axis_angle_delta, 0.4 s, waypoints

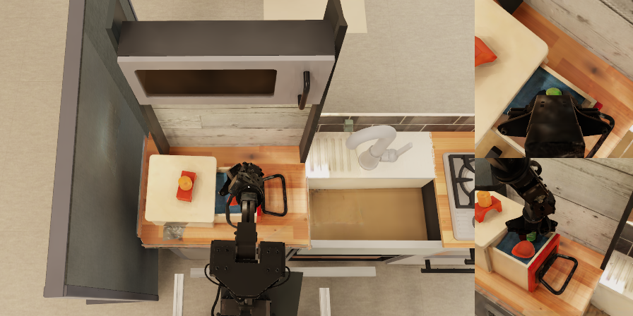R 266 29 81, 24 21 -95, 61 -79 -2, 21. Camera 1 -1 1062, 31 3 -95, 2 -100 -2

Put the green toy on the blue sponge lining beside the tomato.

position: -0.2 0.1 -0.5; rotation: -0.25 0.97 -0.05 1.3; gripper: 0.0
